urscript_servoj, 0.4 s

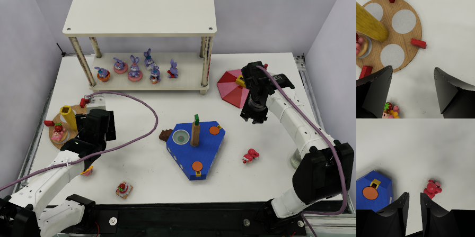R joints 16 89 80 -62 15 37, 312 -242 158, 37 -17 -91, -41 -91 1, 16. L joints -19 59 33 -14 -31 -12, 291 292 111, 79 28 -55, 22 -96 -16, 65. Camera -178 -6 942, 53 1 -85, 1 -100 -1
servoj([0.2838, 1.5583, 1.3989, -1.0908, 0.2691, 0.6506]) # right
rq_move(205) # right
servoj([-0.3305, 1.0308, 0.5735, -0.2414, -0.5371, -0.2146]) # left
rq_move(56) # left

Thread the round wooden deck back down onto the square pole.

servoj([0.2827, 1.5672, 1.4081, -1.0897, 0.2716, 0.6489]) # right
rq_move(207) # right
servoj([-0.0609, 1.1940, 0.5534, 0.0735, -0.6317, -0.3661]) # left
rq_move(54) # left
